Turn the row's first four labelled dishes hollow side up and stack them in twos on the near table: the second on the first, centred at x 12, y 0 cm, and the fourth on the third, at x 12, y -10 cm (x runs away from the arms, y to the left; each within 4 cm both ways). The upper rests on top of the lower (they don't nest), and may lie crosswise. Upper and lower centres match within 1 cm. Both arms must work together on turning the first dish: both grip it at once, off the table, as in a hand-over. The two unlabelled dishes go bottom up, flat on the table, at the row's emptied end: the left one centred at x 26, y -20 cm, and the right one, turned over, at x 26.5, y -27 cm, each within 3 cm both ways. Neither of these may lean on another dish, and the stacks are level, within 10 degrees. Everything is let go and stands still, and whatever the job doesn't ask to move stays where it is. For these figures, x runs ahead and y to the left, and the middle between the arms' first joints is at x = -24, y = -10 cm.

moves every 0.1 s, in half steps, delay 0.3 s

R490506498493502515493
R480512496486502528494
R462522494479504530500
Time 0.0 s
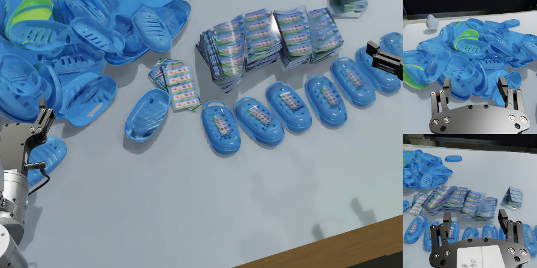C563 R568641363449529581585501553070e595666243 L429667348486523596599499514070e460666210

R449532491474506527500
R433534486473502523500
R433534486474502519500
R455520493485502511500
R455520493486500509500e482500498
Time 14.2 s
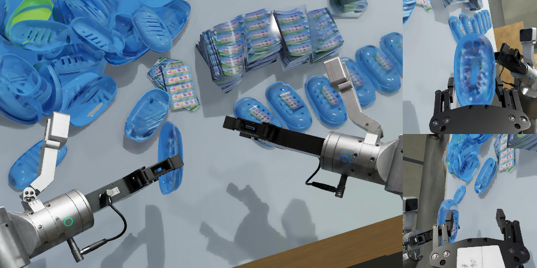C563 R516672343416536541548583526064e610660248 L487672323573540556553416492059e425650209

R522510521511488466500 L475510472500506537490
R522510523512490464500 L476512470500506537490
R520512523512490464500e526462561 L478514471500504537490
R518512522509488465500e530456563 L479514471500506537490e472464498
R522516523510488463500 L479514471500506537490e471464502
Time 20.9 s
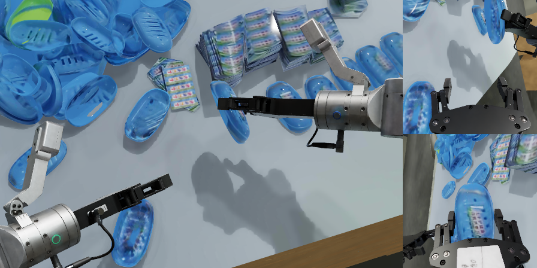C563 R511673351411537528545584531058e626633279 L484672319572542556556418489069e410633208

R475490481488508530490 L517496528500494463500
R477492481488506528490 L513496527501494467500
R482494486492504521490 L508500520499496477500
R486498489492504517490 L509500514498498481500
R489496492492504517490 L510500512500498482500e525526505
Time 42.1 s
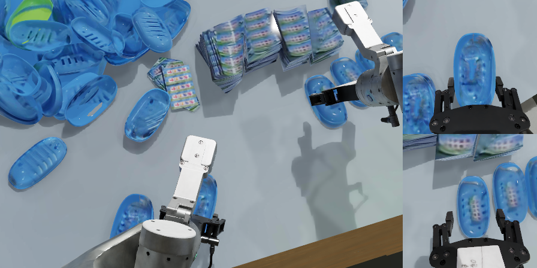C563 R559693370484587547594500533064e626629283 L498692311512586549597499477059e423641238

R500516502 L498514498
R500508500 L500508498
R500504498 L500506498
R500502500502500500460 L500504498500500500514
R500502500502500500460 L500502498500500500512e495492505
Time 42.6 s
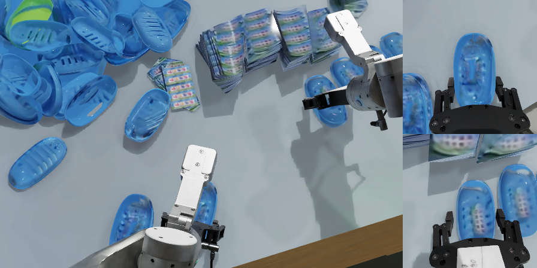C563 R559699371484587547595500533064e624632284 L498696311511586549597500477059e423640238

R500502498500500500460 L500502498498500500510e495492505
R500502498500500500460
R500502498500500500460
hold
hold
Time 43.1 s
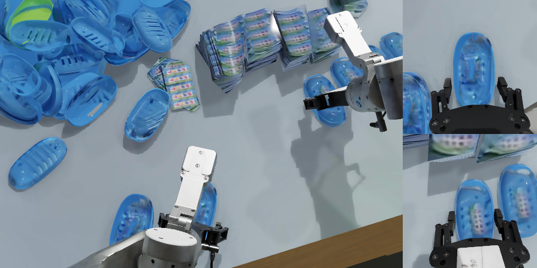C563 R559699371484587548595500532058e624632284 L498697310511587549597500477069e422639238

R500494498 L500494500
R498486498 L500488500
R492466498498500508490 L500476502
R486450497497500516490 L499470504
R478444496497500524490 L499468506502500492500
R471448490495502532490 L499468506501498484500e475476491
R468456485495504534490 L496468507501496474500e465474472
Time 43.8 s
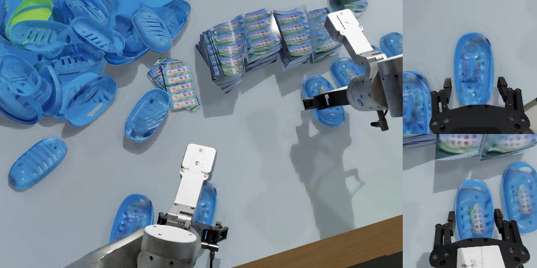C563 R557694370479587545594506532058e625630283 L498693310512587548597500477069e421638238

R465460482495502534490 L496468511503494466500
R459466479495502536490 L490470510502492462500
R459470481495502534490 L490474508500492461500
R457474479493502533490 L489476512500492463500
R455474478493502535490 L489478512500492463500
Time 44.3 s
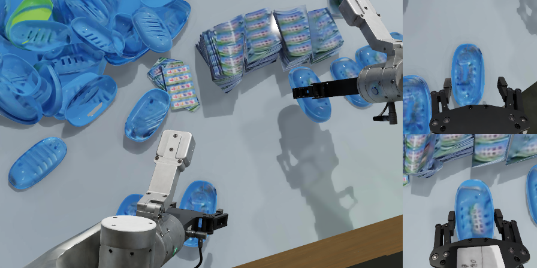C563 R547683365454578541588536530058e630628279 L499685312533581549594474480069e415634232

R456476476493502533490 L487480514500492463500
R456480476493502533490 L485482515500492463500
R454480476493502535490 L486482518500492463500
R452484474493502535490 L486484519497492465500
R450484473493502533490 L486486519498492463500
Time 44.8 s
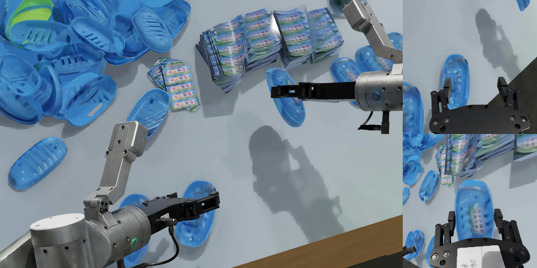C563 R535676359432563538573564526058e632630275 L498678316557564552580442484069e410631221

R450486473493502533490 L485486521500492463500
R450484475493502535490 L483490521500492463500
R450488473493502535490 L485490523500492463500e513524486
R450490475493502535490 L487492524498492463500e516528491
R450490475491502535490 L491492523498494461500
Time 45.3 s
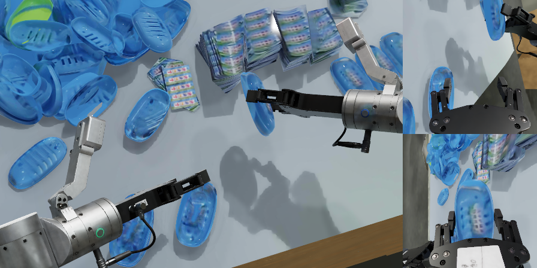C563 R522672353416541535549585520058e630635271 L496672321573541555556418488069e409632217

R452492476491502533490e468548477 L489494522500494463500
R458494477494502529490e468546477 L490498520498494469500
R470496486496502522490 L495500515499496477500
R477496491496502518490 L495500513498496481500
R479496492497502516490 L496500511498496481500
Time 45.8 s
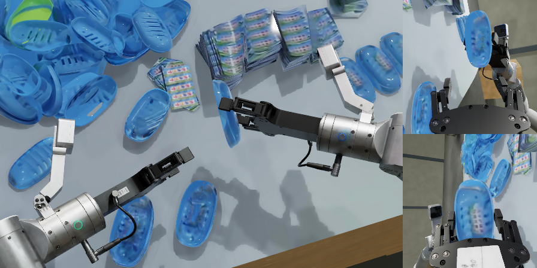C563 R509669346408516535522597514058e625644267 L493669327579516559527404490069e413637216

R482498490497500514490 L498500510499498484500
R485498493498500512490 L498502508499498487500
R487500495498500510490 L499500506500498490500
R489500496498500508490 L499500504500498492500
R491500496498502508490 L499502504498498489500
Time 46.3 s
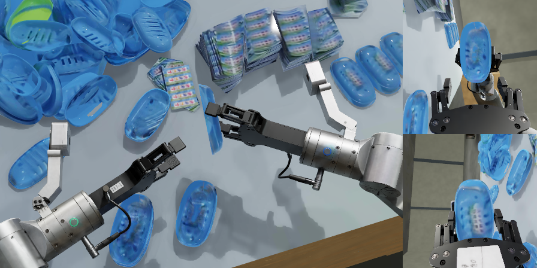C563 R504667344406504535508599511058e620649264 L492668330579504561512401491069e416640217

R491498496498502510490 L499500504499498487500
R489500496498500512490 L499502504500498488500
R494500499498500508490 L500502502500500492500
L502504500
hold
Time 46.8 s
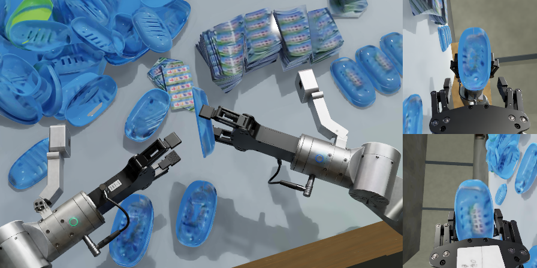C563 R501667342407496536499600509058e618652263 L491667331578496563503400491069e417642218

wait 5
L507500504
L516500510
L529498516502500500500
L537496520
L536498516
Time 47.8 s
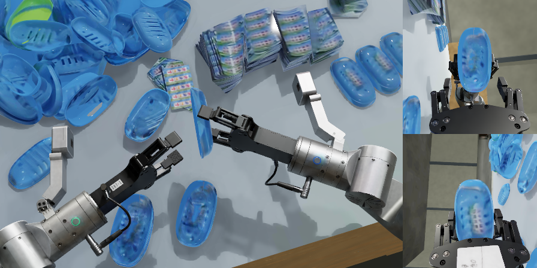C563 R501667342407496536498600508058e617652263 L493668332578496562501400492069e419644220

L528498512502500500500
L519500508
L511500504
L505502503
L504502503
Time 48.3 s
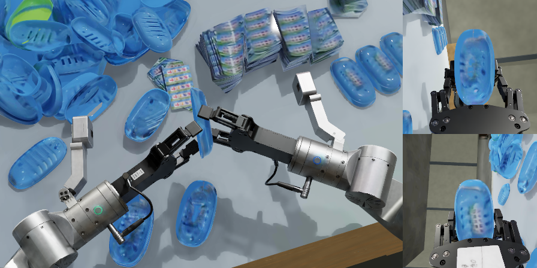C563 R501667342407496536498600508058e617652263 L500667336578495562501400490069e422646223

L502502500502502500460
L502502500502502500460
L502500500500500502460
L500500500500500502460
L500500498500500500460
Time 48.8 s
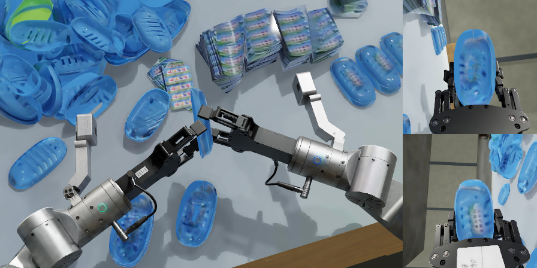C563 R501667342407496536499600509058e617652263 L500667336578494562501401490058e423647224

R498500498500500500514
R498500498500500500513
R498500498500500500511
hold
hold
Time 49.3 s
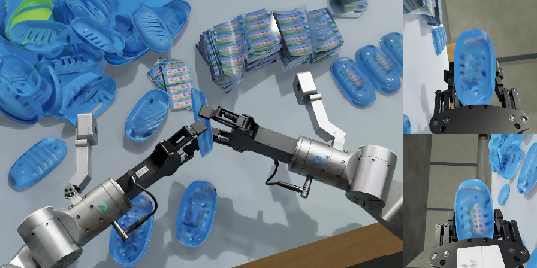C563 R501667342407495536498600509066e617652263 L500667336578495562501401490058e423647224

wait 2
R502500500 L499500496
L495500493
R506500499 L488502487500502508490
R508500500 L483504482501502516490
R512500500 L483504476500504529490
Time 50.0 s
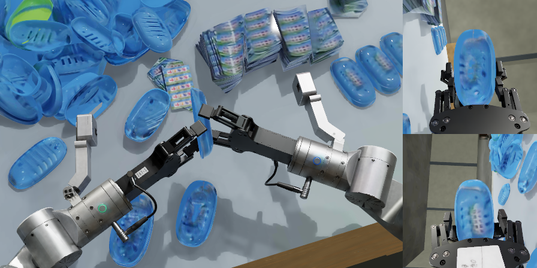C563 R501667342407495536498600508069e617652263 L500667335578495562501401490058e421645223

R513498499 L485500474500504537490
R513498499 L489496473502506539490
R511498498 L496498471502506539490
R510500500 L502500472500506537490e483480484
R511500498 L506502471500506537490e486484489
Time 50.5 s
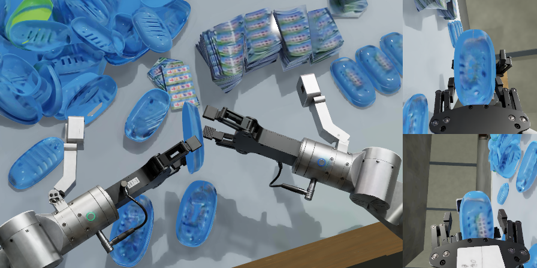C563 R503667342407496536499600509069e618652262 L497669329579516559527404490058e416640219

R513498499 L508500473502506537490
R513498499 L510500473502506539490
R512498500 L516500475500506537490
R512500500 L518502473500508537490
R513498499 L519504475502508539490
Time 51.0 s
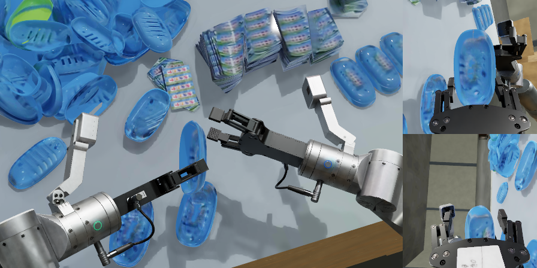C563 R506667341407496536499600509069e620651261 L497672322570544556559420489058e411635217

R513498499 L521502478502508537490
R511498498 L525502477500508537490
R510500500 L525504479500508537490
R511498498 L529504479501508535490
R512498500 L526506481500508537490e533522550
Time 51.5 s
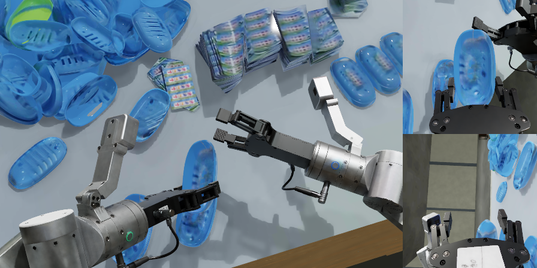C563 R508667340407496536499600509069e622649261 L500675315553567552583446486058e412634223

R513498499 L526508483501508535490e538522553
R510500500 L527508487502508529490
R508500500 L519506490501506523490
R508498500 L516506493500504518490
R508498502 L511508496500504518490
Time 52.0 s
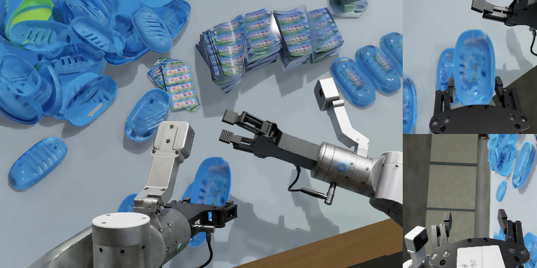C563 R510667340407496536499600509069e623648260 L504679311531581550595475482058e419637234

R506498501 L509510496500504518490e511480543
R506498501 L507510497501504516490e507472546
R504498501 L502504502501502513490
R504498501 L502504502501502513490
R504498499 L502506502501502516490e514472542
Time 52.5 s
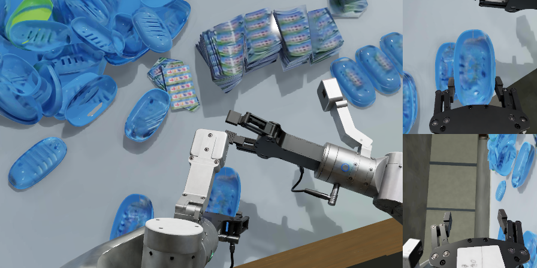C563 R511668340407496536499600509069e624648260 L507681309519585549597491479058e423636244

R504498501 L502504502500502512490e507472536
R504498501 L498498508501502506490
R504498503
hold
hold
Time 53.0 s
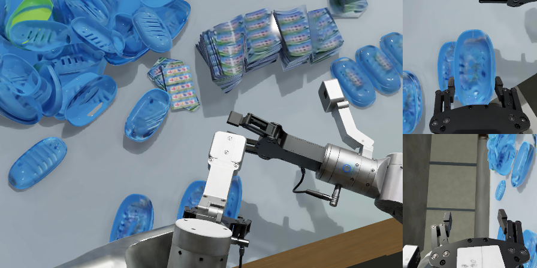C563 R512668340407496536499600509069e624648259 L507682309511587549597500478058e425632250

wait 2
L488504500
L475508501
L459520502e465470482
L453530500e461466480
L459532502
L473534501
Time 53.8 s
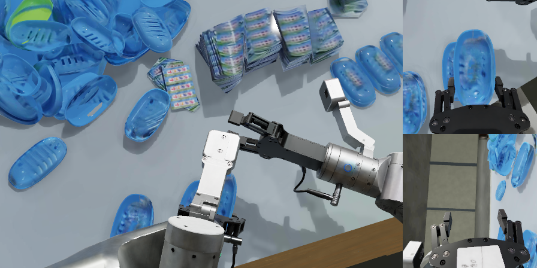C563 R512667340407496536498600508069e625648259 L504685309512587548597499477058e423631249

L488526498
L493518496
L498510500e497488505
L498506500e496484509
L496500501500500500514
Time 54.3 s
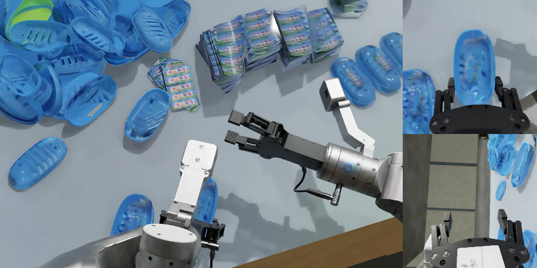C563 R512667340407496536498600508069e625648259 L498691310511587549597500477058e418627246

L498500502500500500512
L498500502500500500510
hold
hold
hold
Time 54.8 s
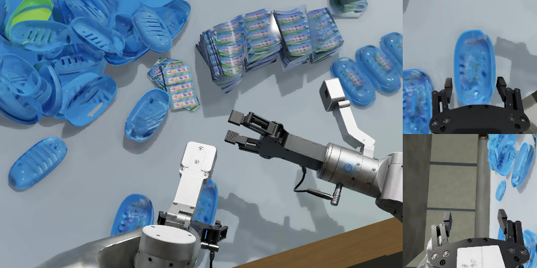C563 R512667340407496536498600508069e625648259 L498691310512587548597500477069e418626246

hold
L496486501
L495472503
L486446526502502500500
L478428545502506500500
L468440565504506501500
L461462569504506501500
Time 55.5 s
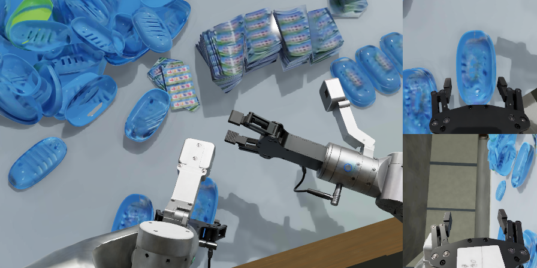C563 R512667340407496536498600508069e625648259 L497687310512588547597500476069e417623247

L460478563502506500500e491468504
L460484565502506500500
L459494567502506500500
L460498563502506500500
L462502564502506500500
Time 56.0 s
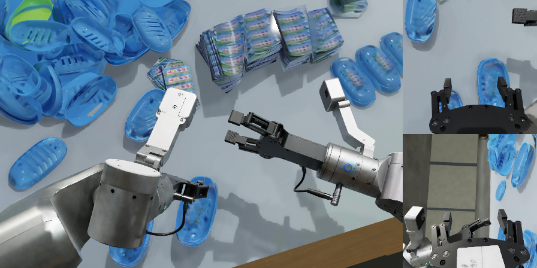C563 R512667340407496536498600508069e625648259 L489678325516587547595500468069e414615249

L464506564500508500500
L465508562500506500500
L468510555502506500500
L477514542
L481514533500504500500
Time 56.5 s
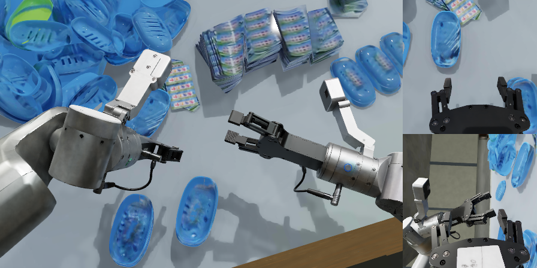C563 R512667340407496536498600508069e625648259 L479679341519587546592500461069e415613251

L486510526
L487508522500502500500
L492506519500504500500e507480514
L496502511e504480511
L494502509
